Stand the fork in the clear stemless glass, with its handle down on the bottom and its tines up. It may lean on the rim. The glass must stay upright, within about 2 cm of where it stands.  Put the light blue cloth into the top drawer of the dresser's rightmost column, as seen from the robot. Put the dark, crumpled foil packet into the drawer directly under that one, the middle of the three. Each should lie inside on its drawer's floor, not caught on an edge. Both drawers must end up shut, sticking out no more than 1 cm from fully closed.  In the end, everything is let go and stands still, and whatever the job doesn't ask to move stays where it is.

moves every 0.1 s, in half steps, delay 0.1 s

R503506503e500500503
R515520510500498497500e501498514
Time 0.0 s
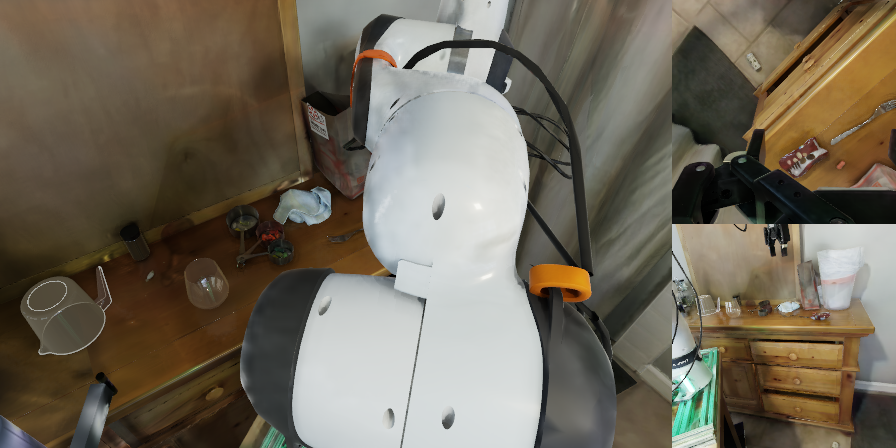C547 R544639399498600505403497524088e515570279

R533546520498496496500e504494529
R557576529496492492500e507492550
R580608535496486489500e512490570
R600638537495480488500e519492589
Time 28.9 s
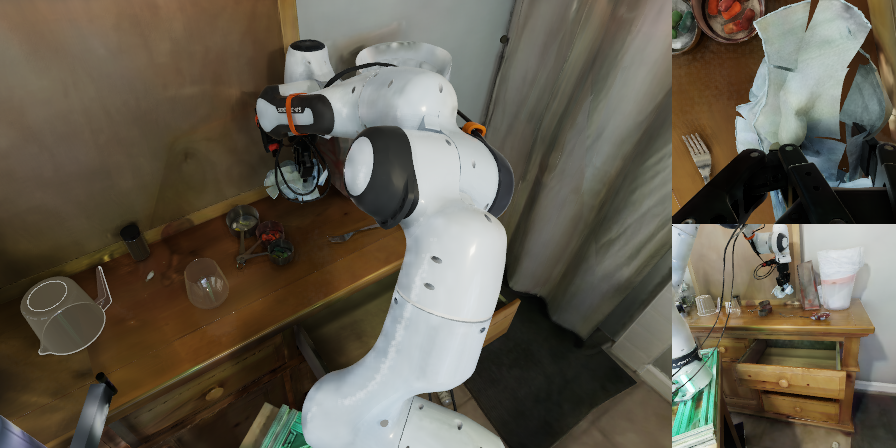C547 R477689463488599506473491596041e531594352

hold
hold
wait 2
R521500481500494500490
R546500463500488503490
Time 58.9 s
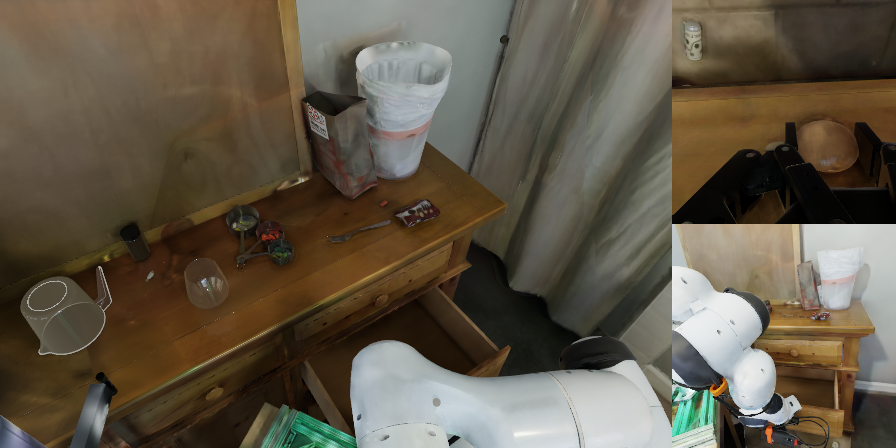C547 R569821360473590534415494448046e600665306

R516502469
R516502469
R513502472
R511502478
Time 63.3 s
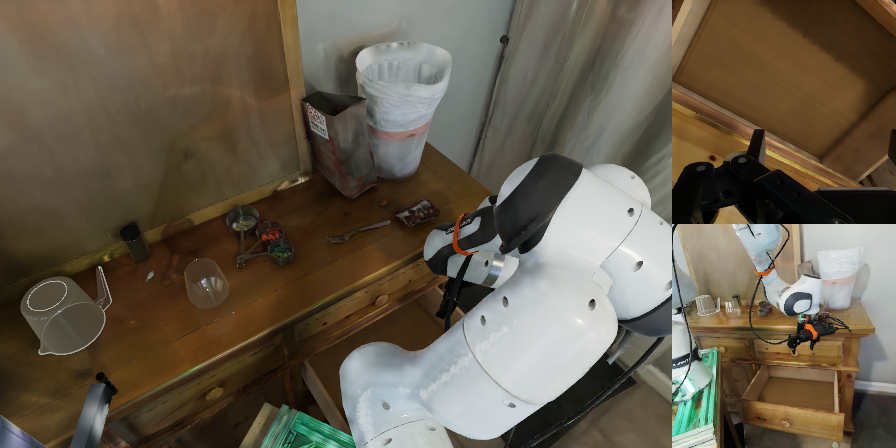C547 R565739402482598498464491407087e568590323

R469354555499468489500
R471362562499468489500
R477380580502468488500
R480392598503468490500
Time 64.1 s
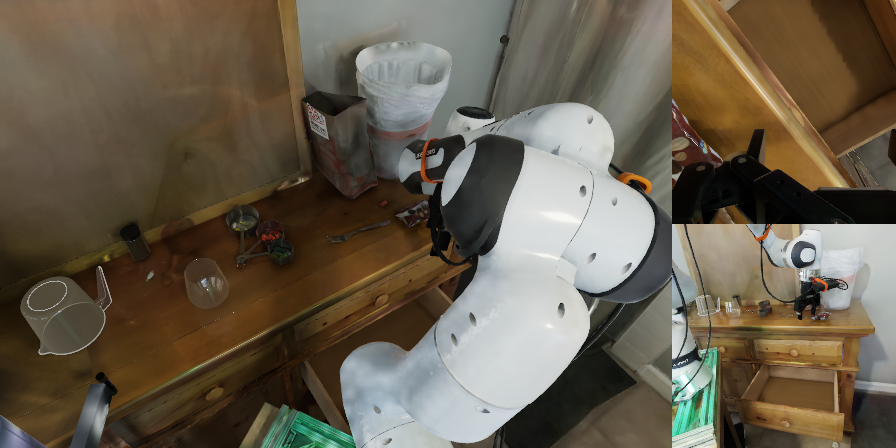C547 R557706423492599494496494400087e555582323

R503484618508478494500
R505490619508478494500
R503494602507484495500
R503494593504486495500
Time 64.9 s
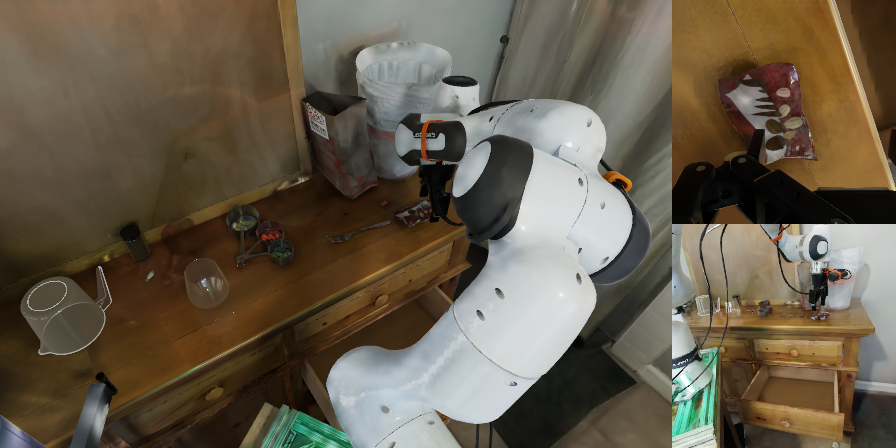C547 R558703445496600498515498401087e560592335

R501494555502494494500
R501494548502496494500
R501494545502496494500
R500494544504496495500
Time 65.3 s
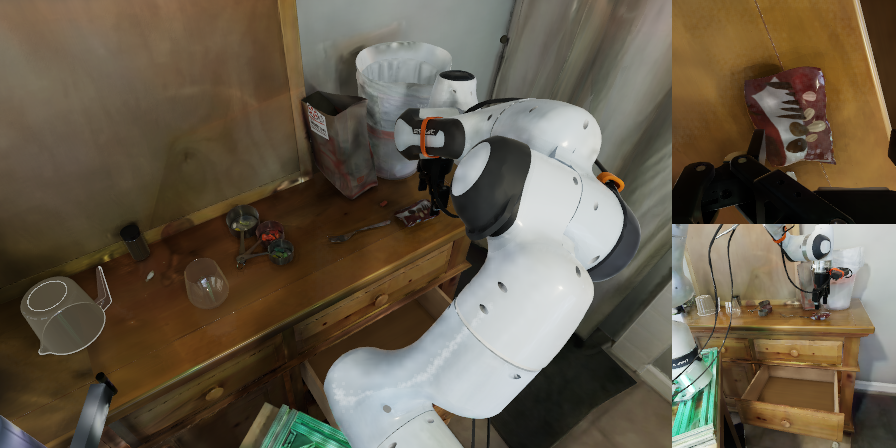C547 R558702450497600498518499402087e561595338

R500494544504496495500
R499494538502496494500
R499496533502498494500
R497496529502500494500
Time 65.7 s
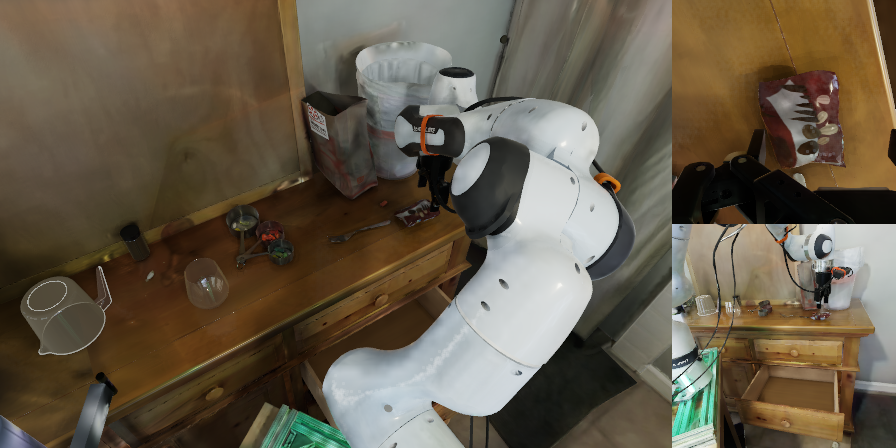C547 R558702453497600499520499402087e561596340

R498496524
R499496523
R499496523
R497496519
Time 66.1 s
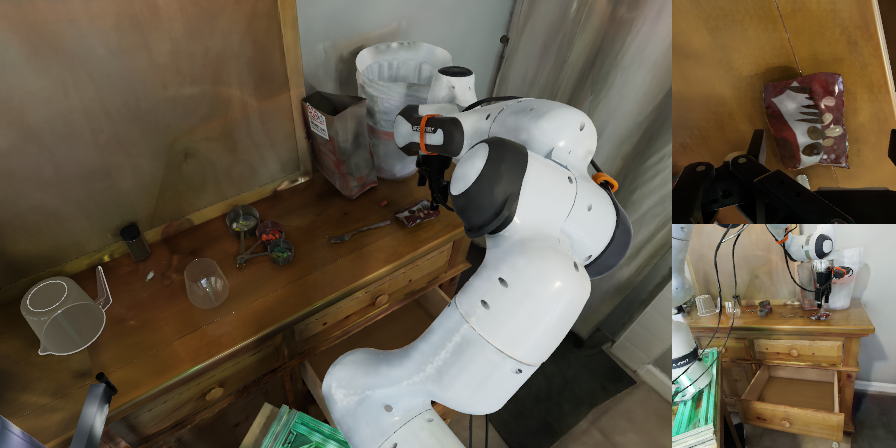C547 R558702454498600499521500402087e561597341

R497498513
R499500507
hold
hold
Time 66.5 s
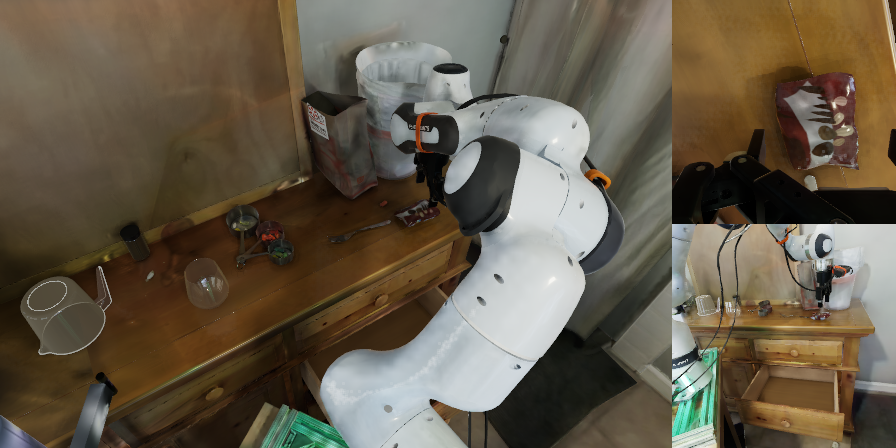C547 R558702456500600500522500402087e560597342

hold
hold
hold
hold
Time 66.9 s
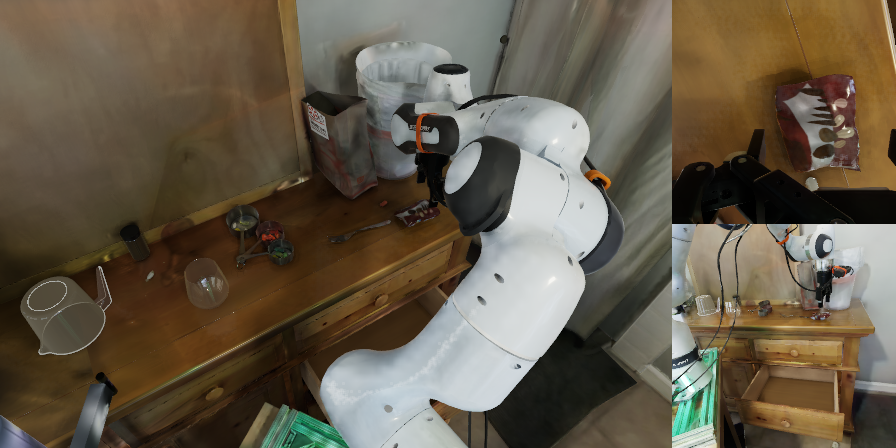C547 R558702456500600500520500402087e560598342

R500528497500494500500
R501550498500490500500
R500560500500488500500
R497564503502490501500
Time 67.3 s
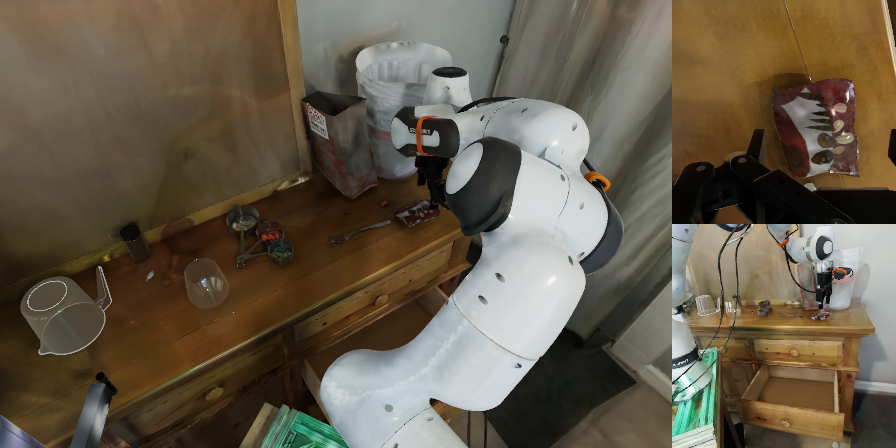C547 R559705456501600499521498402087e561599343

R496556507503490503500
R496546507506492502500
R497532510506492502500
R498524509506494502500
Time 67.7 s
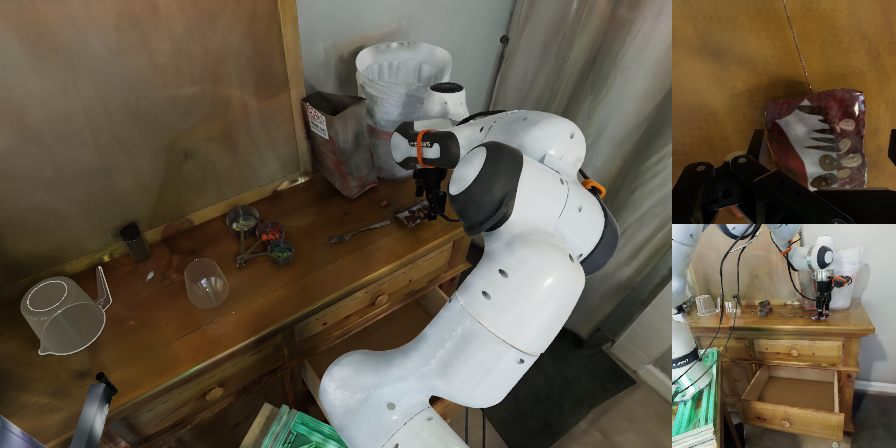C547 R559713455501600497523497403087e562603345

R498520509506494502500
R498520509507494501500
R498522509507494501500
R496524507507494501500
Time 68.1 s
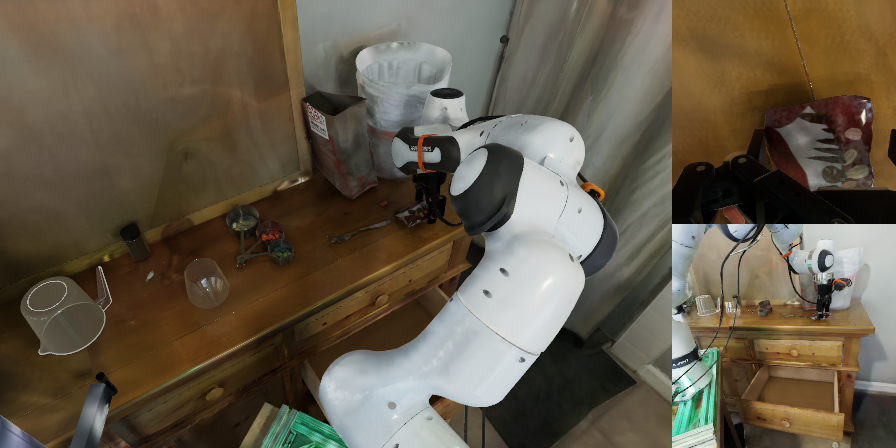C547 R559716455500600497524497403087e563604346

R495524506504496501500
R495518506504496501500
R495512506504496501500
R497506510507496501500
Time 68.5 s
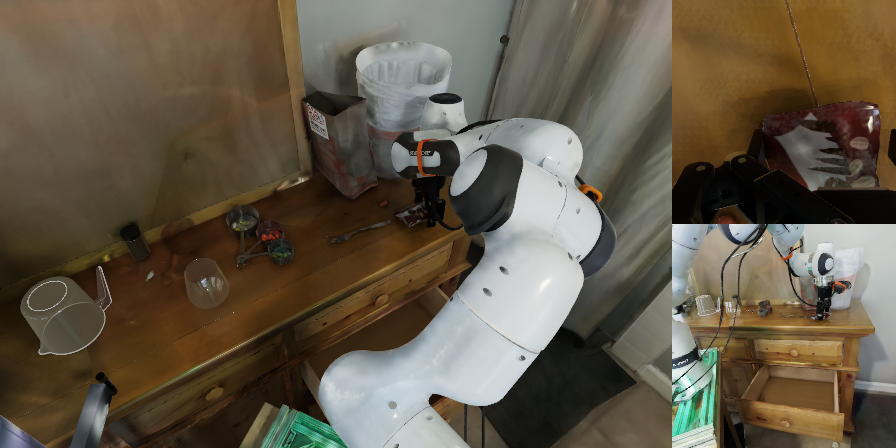C547 R559719455500600497524497403087e563605347

R497502510507496501500
R498502509507496501500
R498502509507496501500
R497504503
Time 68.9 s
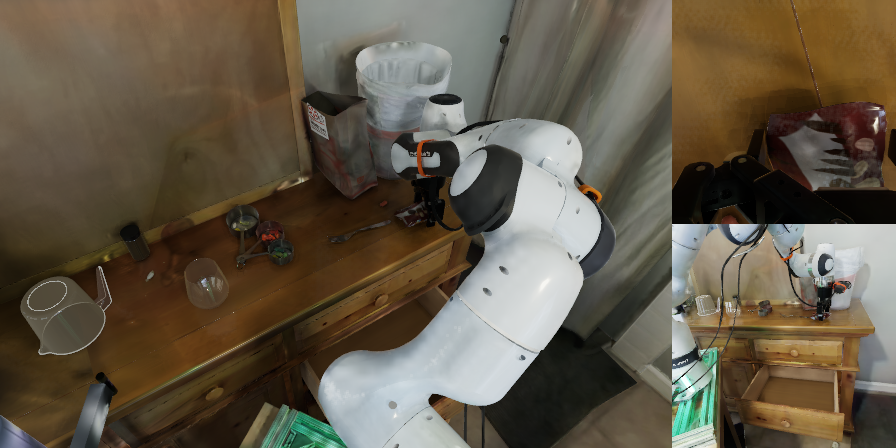C547 R558719456500600498524499403087e563606347

hold
hold
R501498496
R503494497
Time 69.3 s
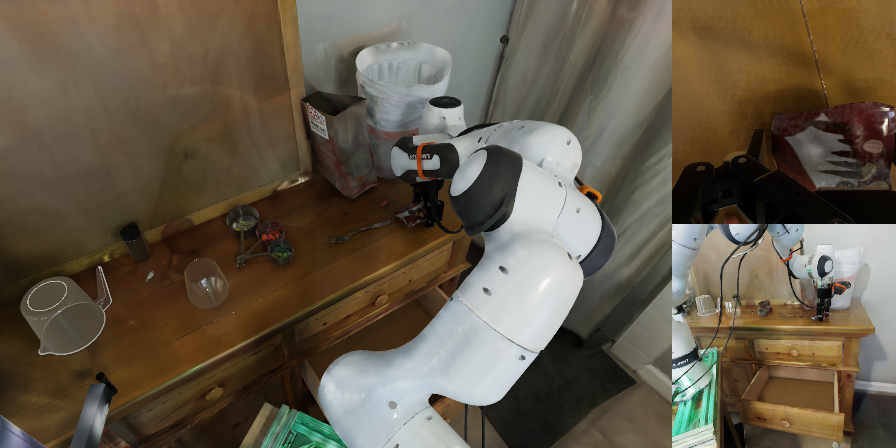C547 R558720457500600500525500403087e563606347

R503494497
R503494497
R503494497
R503496497
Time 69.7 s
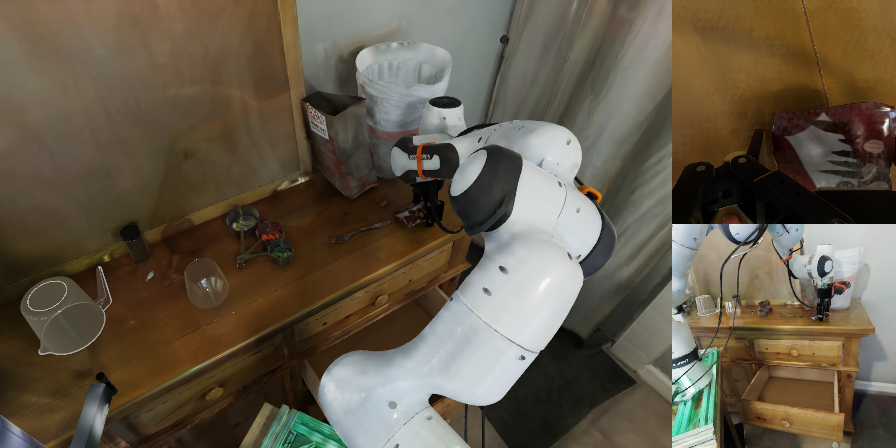C547 R558720457500600501526501403087e563605347

R501496496
R501498496
hold
hold
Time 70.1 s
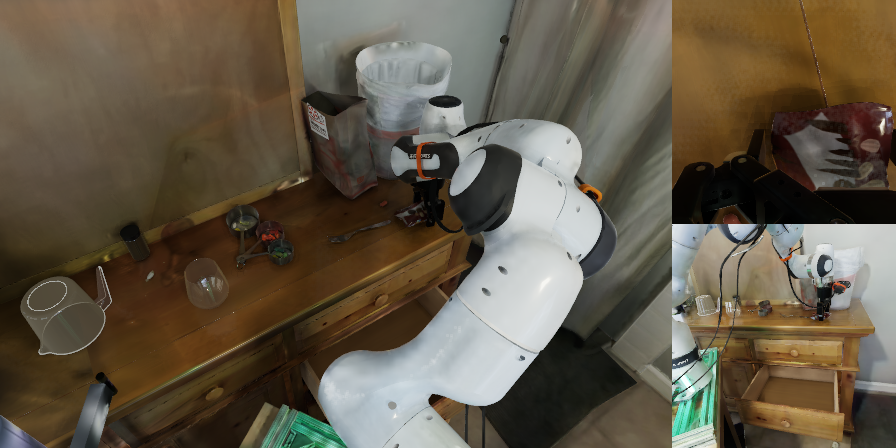C547 R558720457500600501526501404087e563605347

hold
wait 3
R497500500499500502460
R497500500499500502460
R497500500499500502460
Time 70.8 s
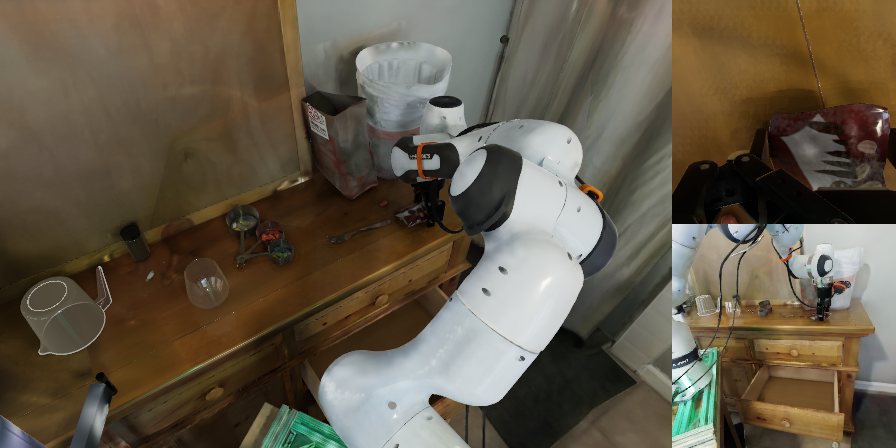C547 R558720456500600501526500403080e563605347

R497500500499500502460
R497500500499500502460
R497500500499500502460
R497500500499500502460
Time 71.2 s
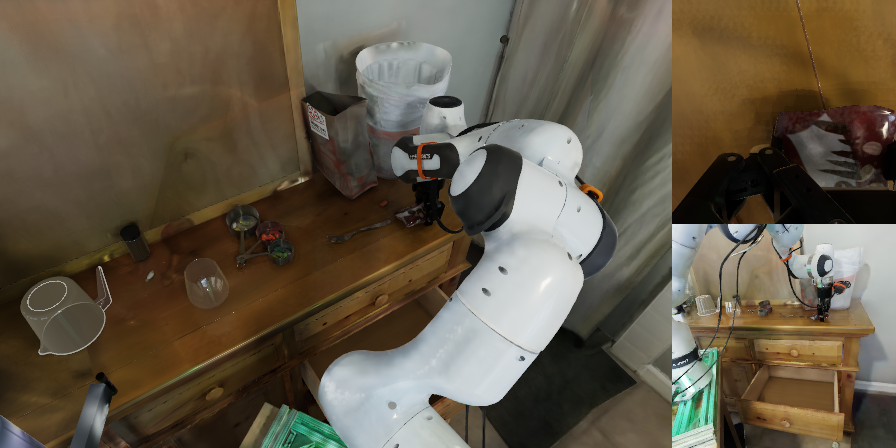C547 R558720456500600501526500403063e563605347

R497500500499500502460
hold
hold
hold
